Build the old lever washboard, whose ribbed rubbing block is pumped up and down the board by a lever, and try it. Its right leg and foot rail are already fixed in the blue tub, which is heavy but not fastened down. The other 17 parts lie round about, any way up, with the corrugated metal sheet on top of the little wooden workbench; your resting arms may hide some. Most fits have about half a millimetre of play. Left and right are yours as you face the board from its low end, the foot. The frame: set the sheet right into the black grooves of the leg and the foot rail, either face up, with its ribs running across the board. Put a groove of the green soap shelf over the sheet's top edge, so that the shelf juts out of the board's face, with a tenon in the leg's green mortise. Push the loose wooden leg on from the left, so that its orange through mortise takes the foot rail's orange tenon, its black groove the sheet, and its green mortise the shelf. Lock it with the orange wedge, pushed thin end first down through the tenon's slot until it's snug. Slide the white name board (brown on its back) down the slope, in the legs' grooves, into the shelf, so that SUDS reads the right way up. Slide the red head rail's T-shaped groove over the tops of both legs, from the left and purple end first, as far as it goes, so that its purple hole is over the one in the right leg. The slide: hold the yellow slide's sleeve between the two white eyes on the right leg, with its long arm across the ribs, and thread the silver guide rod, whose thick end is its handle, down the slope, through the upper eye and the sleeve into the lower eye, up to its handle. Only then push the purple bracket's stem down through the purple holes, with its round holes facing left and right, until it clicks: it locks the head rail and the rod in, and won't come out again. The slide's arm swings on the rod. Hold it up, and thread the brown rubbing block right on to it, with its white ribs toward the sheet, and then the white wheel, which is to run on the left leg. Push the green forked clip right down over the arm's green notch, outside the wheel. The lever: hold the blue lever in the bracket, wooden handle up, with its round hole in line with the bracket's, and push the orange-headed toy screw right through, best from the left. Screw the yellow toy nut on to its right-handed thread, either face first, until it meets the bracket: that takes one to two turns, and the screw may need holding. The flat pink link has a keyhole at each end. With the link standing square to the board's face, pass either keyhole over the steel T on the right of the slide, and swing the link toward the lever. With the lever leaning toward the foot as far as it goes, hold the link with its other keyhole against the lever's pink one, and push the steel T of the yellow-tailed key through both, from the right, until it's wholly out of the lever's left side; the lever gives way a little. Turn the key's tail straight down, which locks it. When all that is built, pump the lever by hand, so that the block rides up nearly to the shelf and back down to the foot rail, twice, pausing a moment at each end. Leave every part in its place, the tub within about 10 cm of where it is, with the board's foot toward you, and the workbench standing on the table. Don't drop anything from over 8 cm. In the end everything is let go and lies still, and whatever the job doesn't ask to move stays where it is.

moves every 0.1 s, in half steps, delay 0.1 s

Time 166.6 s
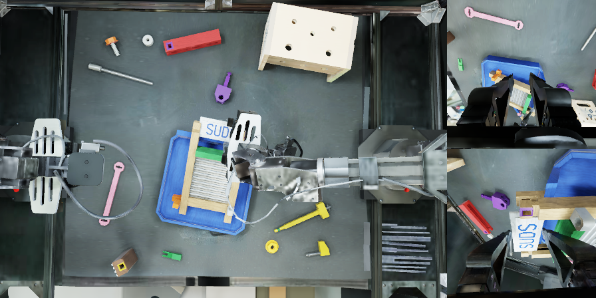C587 R505685269482590541482538409047 L437653250524597500501499600020

R500500497
hold
hold
R500500497500498500514
R500500500500500500505
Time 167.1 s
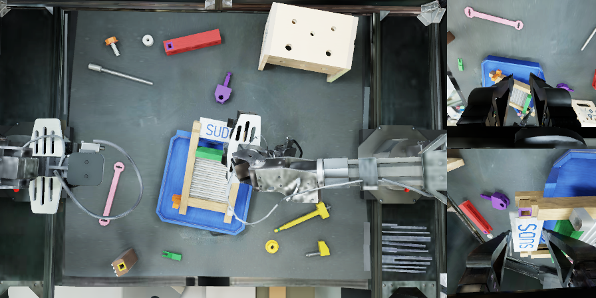C587 R505685269482590541482538409048 L437653250524597500501499600020

hold
hold
hold
hold
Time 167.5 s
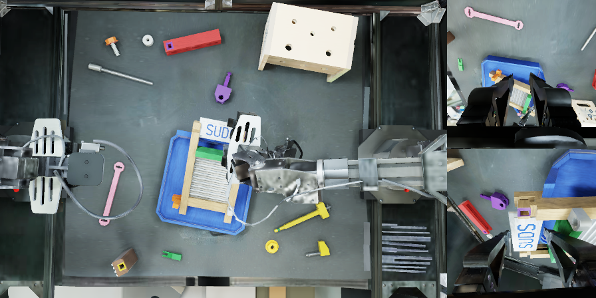C587 R505685269482590541482538409052 L437653250524597500501499600020

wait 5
R498484493
R499470489
R496460502
R493454512
R492452538
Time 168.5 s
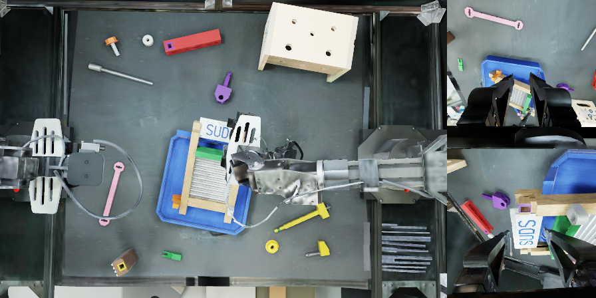C587 R504682268484590541483538409052 L437653250524597500501499600020

R493450562
R495454573
R494460567
R495466550
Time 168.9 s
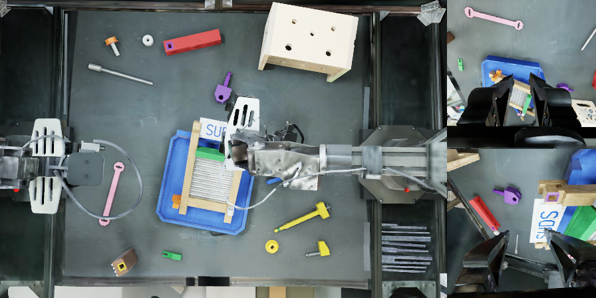C587 R503677279484590540483538409052 L437653250524597500501499600020

R498484534
R498498524
R498504519
R503510515
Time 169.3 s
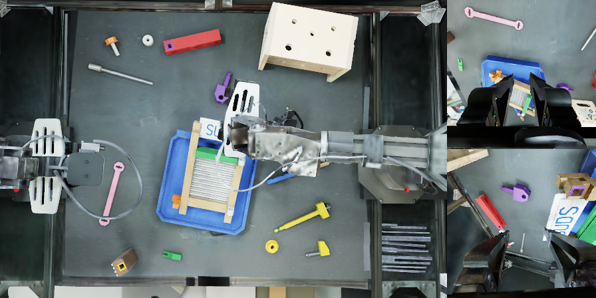C587 R502676283482590540481537409052 L437653250524597500501499600020

R507516514
R508518512
R508520512
R508520512
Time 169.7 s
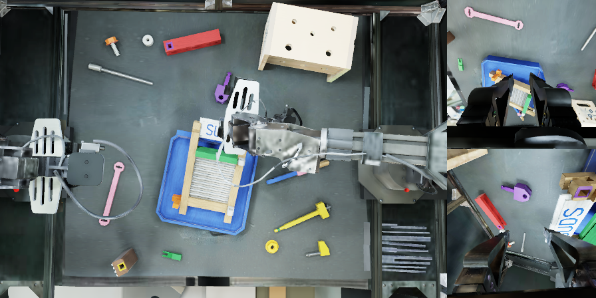C587 R502678284481590540481537409052 L437653250524597500501499600020

R507518511
R508514509
R506508508
R508508506
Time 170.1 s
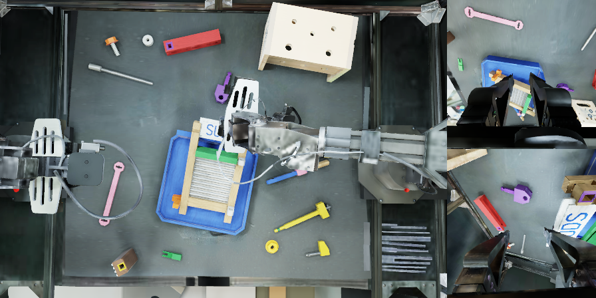C587 R502680285481590540482537409052 L437653250524597500501499600020

R508506506
R508506506
R505504504
R503502503
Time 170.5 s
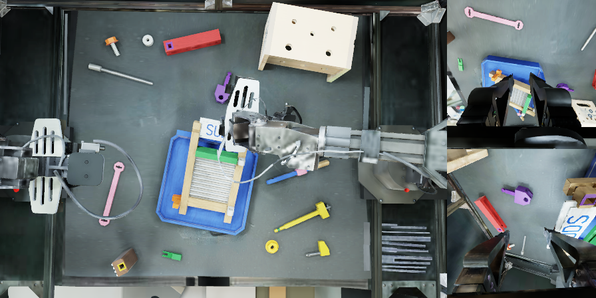C587 R503680285482590540482537409052 L437653250524597500501499600020

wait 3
R498502496
R496504489
R496504486
R497504482
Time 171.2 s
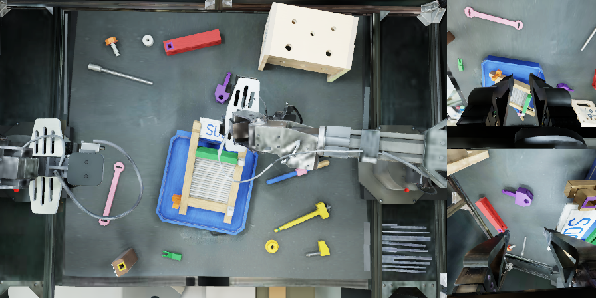C587 R503681286482590541481538409052 L437653250524597500501499600020

R495506478
R495506475
R495506478
R496506476
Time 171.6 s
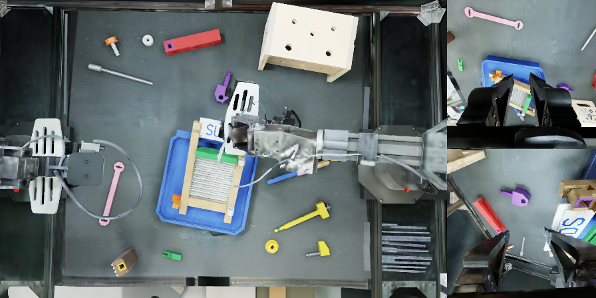C587 R503682283482590541481538409052 L437653250524597500501499600020

R496508479
R495506475
R495506475
R496506476
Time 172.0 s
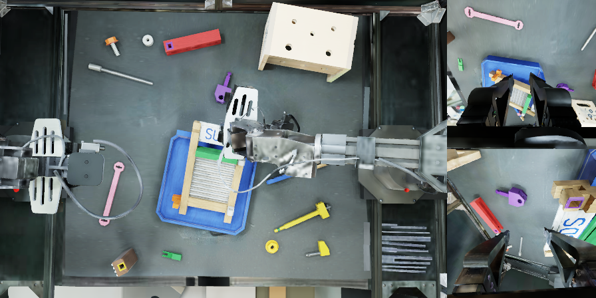C587 R502683281482590541481538409052 L437653250524597500501499600020

R496506476
R496508476
R495506478
R496506476
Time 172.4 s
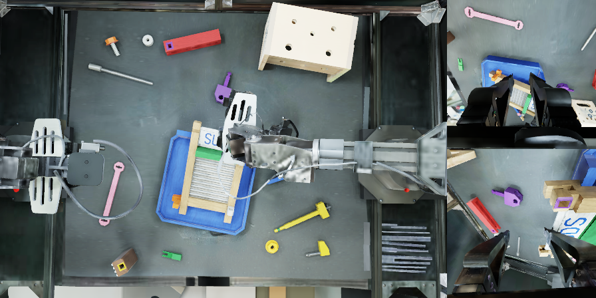C587 R502684279482590541481538409052 L437653250524597500501499600020

R496506476
R496506476
R497506482
R499502486
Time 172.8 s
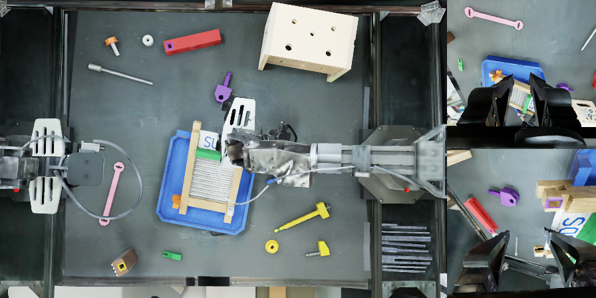C587 R502684277482589541481538409052 L437653250524597500501499600020

R499504486
R499504486
R499502486
R499502486
R499502486
R499502486
R499502489
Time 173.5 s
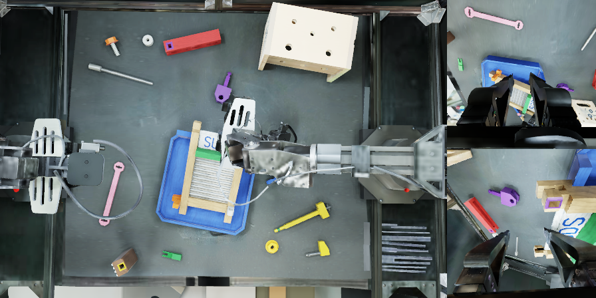C587 R502684277482589541481538410051 L437653250524597500501499600020

R499502489
R500500500
R500500500500500500500
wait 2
R504480501498502499500 L506488505508512506524
R509456502497506500500 L512476510517524511524
R505444509493516505495 L518468512523532513514
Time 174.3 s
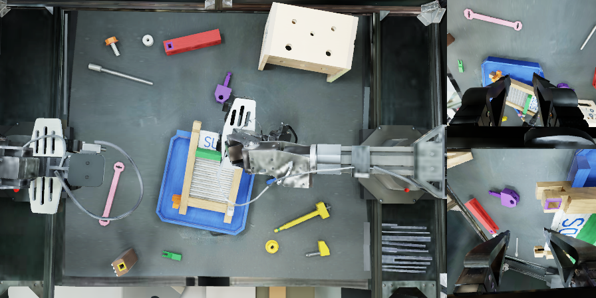C587 R503684276485590541481538409051 L437652251521598503507496600042

R495434516490524510495 L521464512524536515500
R487442535487536513500 L521464512526536516500
R482452550486544514500 L520462514526534516500
R482466563484550513500 L520462514524534515500
